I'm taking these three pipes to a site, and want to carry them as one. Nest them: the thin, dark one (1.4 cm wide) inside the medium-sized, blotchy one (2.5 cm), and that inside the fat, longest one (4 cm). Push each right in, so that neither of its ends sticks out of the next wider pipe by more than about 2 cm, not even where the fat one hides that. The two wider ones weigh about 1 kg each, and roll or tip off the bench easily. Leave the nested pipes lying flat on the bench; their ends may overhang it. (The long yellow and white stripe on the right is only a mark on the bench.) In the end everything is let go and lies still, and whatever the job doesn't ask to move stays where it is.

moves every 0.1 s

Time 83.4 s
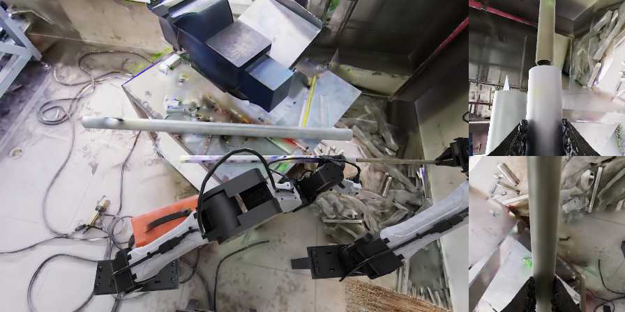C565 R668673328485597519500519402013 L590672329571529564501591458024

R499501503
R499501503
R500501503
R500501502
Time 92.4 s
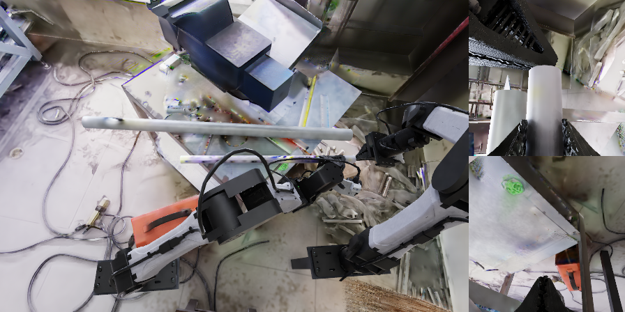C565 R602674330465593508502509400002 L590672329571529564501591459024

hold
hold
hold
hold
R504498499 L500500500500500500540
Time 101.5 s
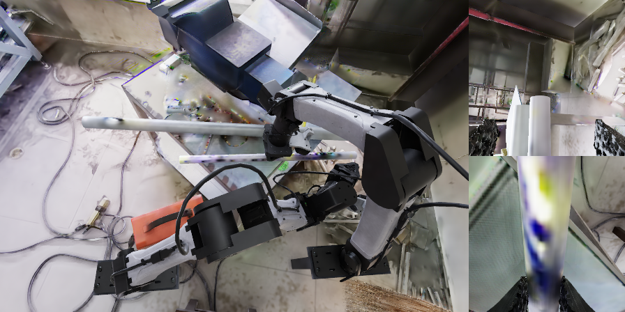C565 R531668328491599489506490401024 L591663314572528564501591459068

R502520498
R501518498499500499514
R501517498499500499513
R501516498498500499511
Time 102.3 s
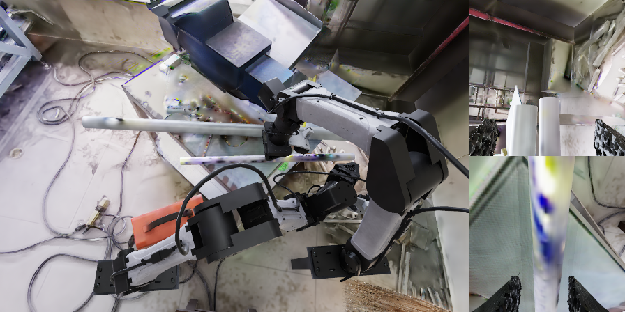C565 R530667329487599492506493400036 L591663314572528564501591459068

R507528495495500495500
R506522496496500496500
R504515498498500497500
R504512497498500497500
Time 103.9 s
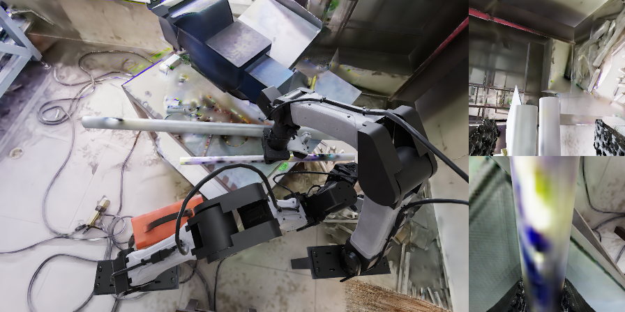C565 R531674328490599489506490401025 L591663314572528564501591459068

R502501499499500499476
R502501499499500499476
R502498499
R502495499
R502488499
R502482499
R502479499
R502476499
R502476499
R502477499
R502477499
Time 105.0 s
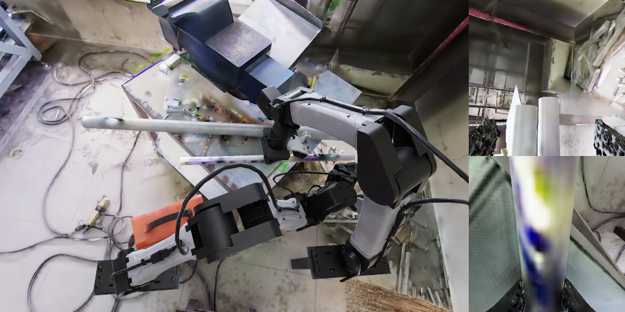C565 R531673328490599489505489401025 L591663314572528564501591459068

R502477499
R502477499
R502477499
R501478499
R499481501
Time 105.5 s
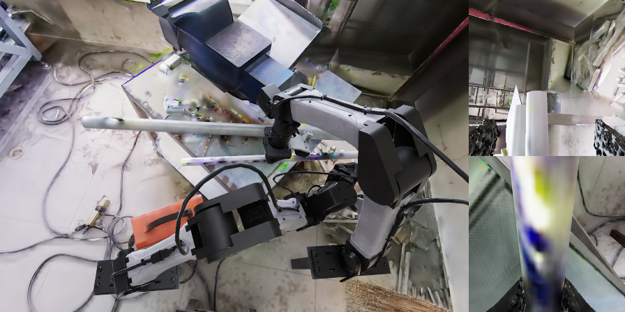C565 R532671327494599487505487401025 L591663314572528564501591459068

R498485501
R497489501502500503490
R497491501502500503490
R496491501502500503490
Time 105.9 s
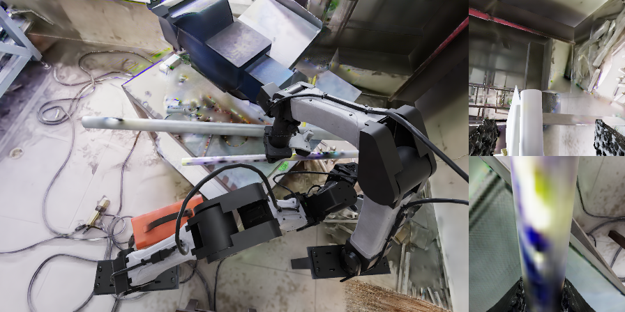C565 R533670327494599487505487401025 L591663314572528564501591459068

R496491501502500503490
R505489502503500503490
R513487503503501503490
R532485504503501502490
R552487504502502500490
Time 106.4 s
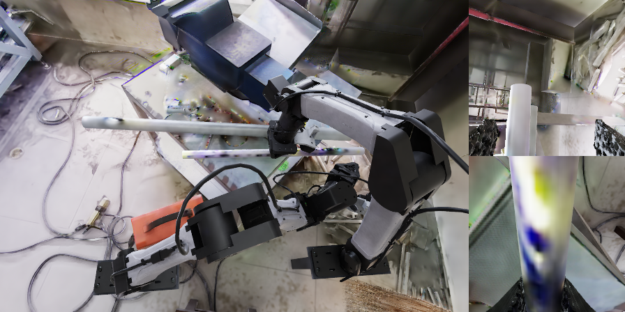C565 R536664330489599492504492400025 L591663314572528564501591459068

R569493502501502498490
R577498500501501497490
R577504499502500496490
R575507501503498496490
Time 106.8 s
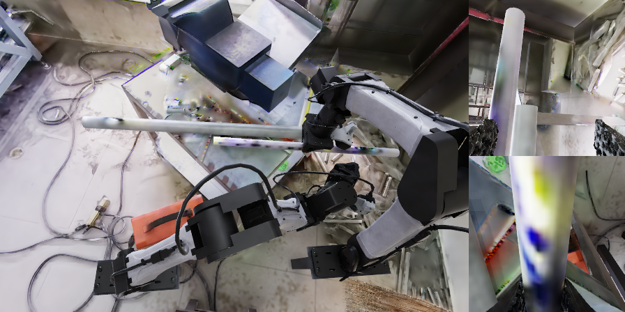C565 R560659332489599496495495400025 L591663314572528564501591459068

R573509503504497496490
R573509505505497496490
R574511503505497496490
R574512502506497496490
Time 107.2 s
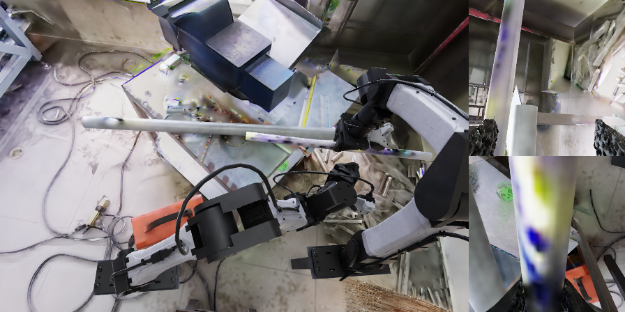C565 R583659332488599499490498401025 L591663314572528564501591459068

R574514499507497496490
R574515497507496496490
R574515496507496496490
R575515497507495496490
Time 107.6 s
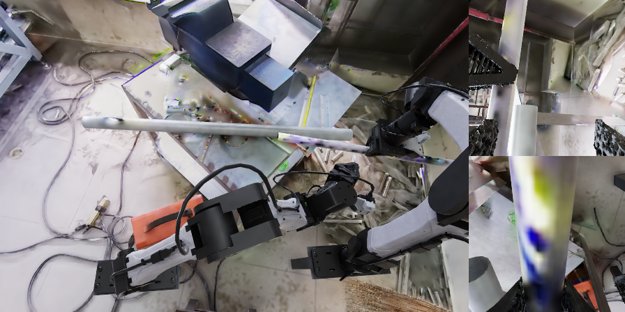C565 R607660329489599504485502401025 L591663314572528564501591459068

R576517498507495496490
R577519501507495496490
R578520506508496496490
R580521509508496497490
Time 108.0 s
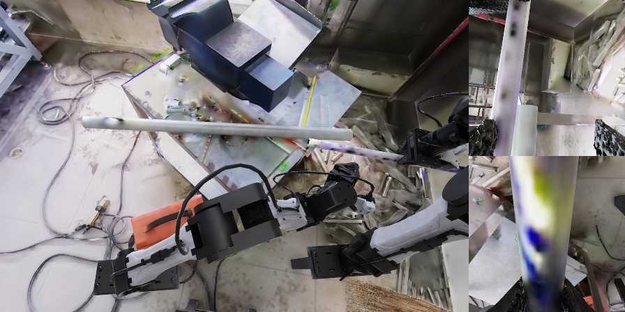C565 R630661324491599508481506402025 L591663314572528564501591459068

R578523510508496497490
R576524510507495497490
R571527507506494498490 L499496503497500500500
R566529506505494498490 L498491505495500500500
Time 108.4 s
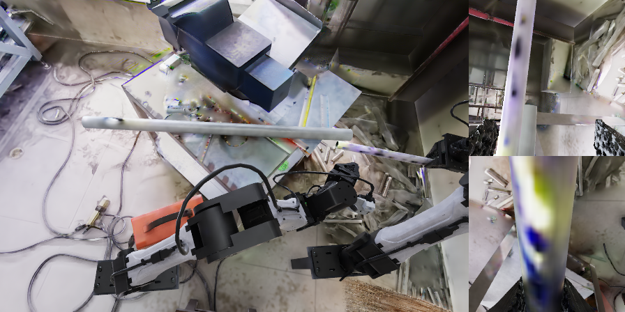C565 R653664323493599513480511403025 L591664314572529564501591458068

R559529504503494499490 L497483515489501500500
R553529503502495500490 L496473524484502500500
R542525503502495500490 L495464534479502499500
R533522503502495500490 L494457537477502498500
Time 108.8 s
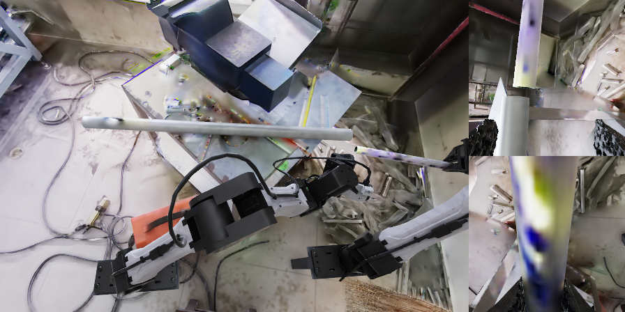C565 R668667322494599514482512402025 L590663323570540560499584445068

R522519504502496501490 L494462534476504497500
R515518505502496501490 L493473530476505498500
R511518506502497501490 L492489525477506500500
R509519506502497501490 L493501523478506501500
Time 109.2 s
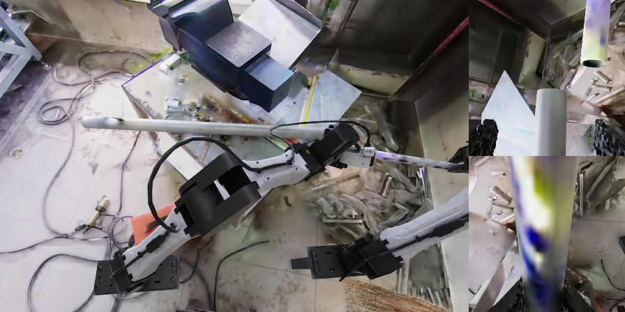C565 R670667321493599513484512402025 L589653338572546552504572431068

R509519507502498500490 L494513515481506502500
R510519507 L494526507483506504500
R511519507 L494530496487505506500
R511519507 L497521492491505504500
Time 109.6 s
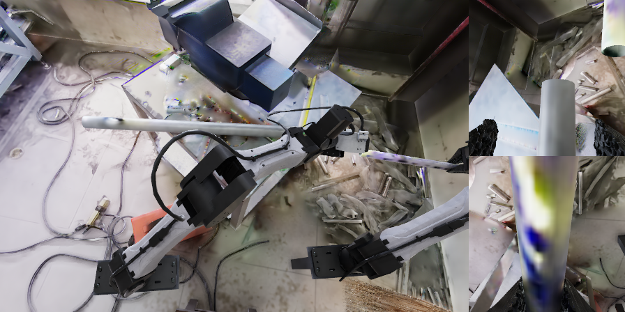C565 R670668321491599513484511402025 L587656342573553544502563422068

R510517507503499499490 L499510492494504502500
R510512507503499498490 L500503495496503501500
R509503506503500497490 L500502496497502501500
R507498504502500497490 L500502497498502501500
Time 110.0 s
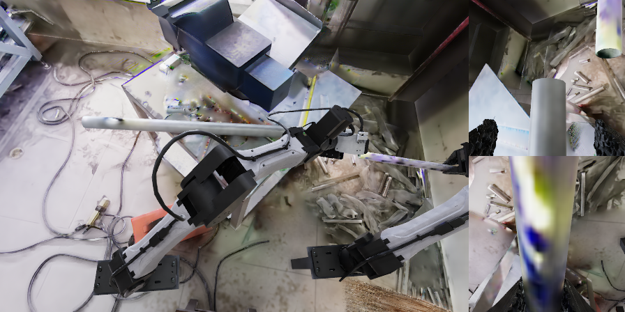C565 R672673323491599514485513402025 L587657341573554542500561421068

R504497502 L499503497
R502497501 L499503498
R500497500 L499502500
R500497500
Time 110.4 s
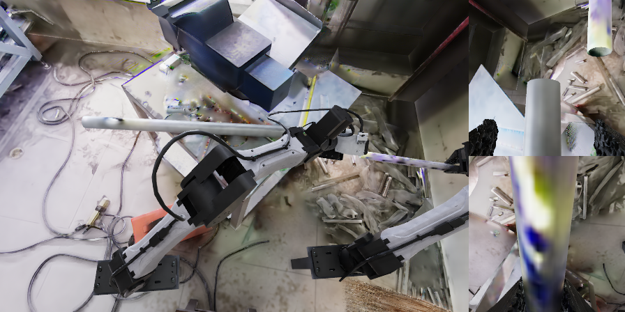C565 R673673323493599515485514402025 L587658340573555540498560420068

R499498500
R499498499
R499499499
R499499499
R499499499 L501504504
L502507507
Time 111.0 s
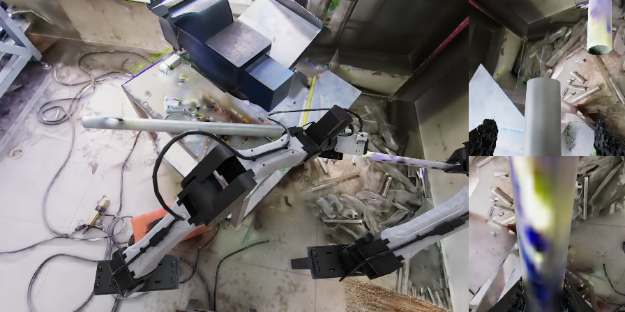C565 R673672323493599515485514402025 L587658341573555540499560420068

R498499499 L504514512
L504519516
L505522518
L505524518
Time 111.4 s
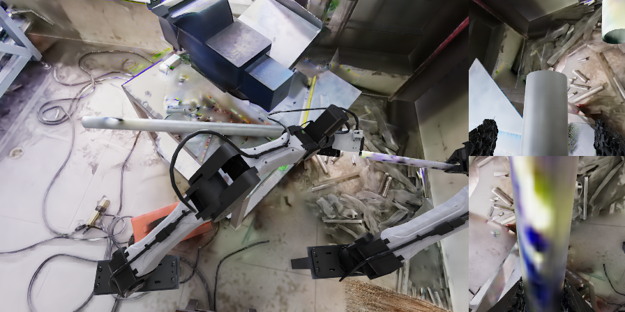C565 R673672323493599515485514402025 L588665347573555540500559419068

L505519514
L504514509
L503506503
L502500500
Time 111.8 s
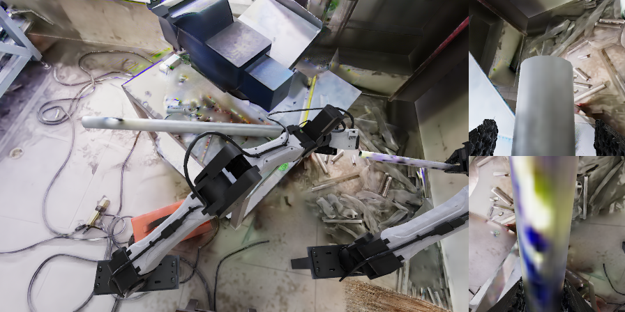C565 R673672323493599515485514402025 L589670350573556540500559419068

L502498499
L501498498
L501499499
hold
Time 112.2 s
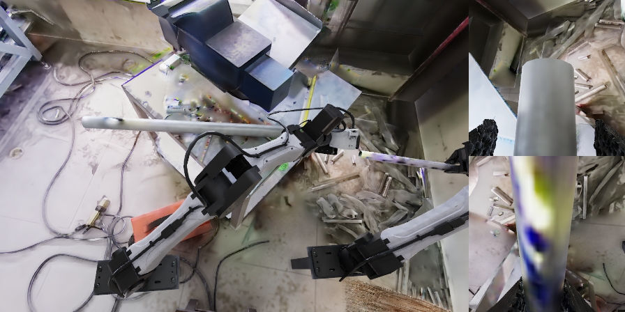C565 R673672323492599515485514402025 L589669350573555540500559419068

hold
L501500499500501500460
L501500499500501500460
L501500499500500500460
